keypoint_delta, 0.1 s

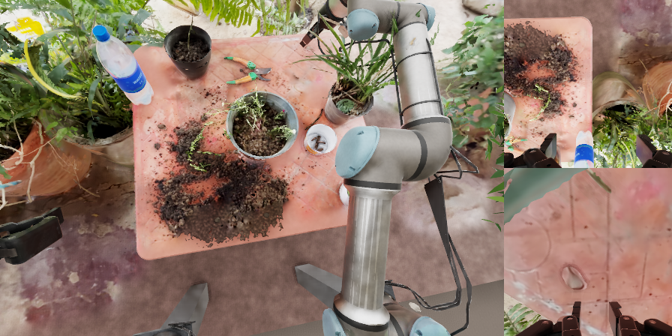R 264 723 691, -28 95 14, -63 -8 -78, 34. L -290 360 15, -8 89 44, -99 -2 -14, 87. Camera 773, 8 96 25, 100 -8 0

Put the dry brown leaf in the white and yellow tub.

R524502507492495513500501495
